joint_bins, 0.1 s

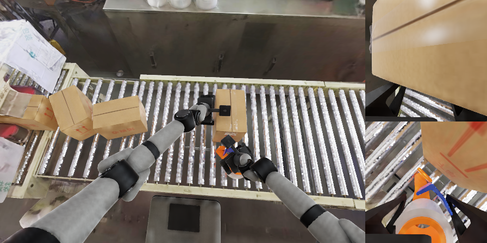R joints -12 56 -45 -105 32 37 -7, 383 -204 34, 33 28 -90, 66 -75 1, 89. L joints -30 -9 -42 -49 -37 14 -34, 575 -121 99, 40 -45 -80, -89 0 -45, 80. Camera 200 -41 848, 39 6 -92, 6 -100 -4

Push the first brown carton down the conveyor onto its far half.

128 128 128 128 128 128 128 254 132 119 131 135 121 128 136 228
